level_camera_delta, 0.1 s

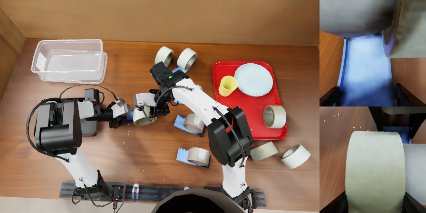R -43 791 315, -47 88 -11, -21 1 98, 48. L -146 890 331, 76 63 19, 25 0 -97, 54. Camera 908, 0 92 39, 100 0 0

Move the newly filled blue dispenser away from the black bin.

R498497512504500500456 L500500500500500500459
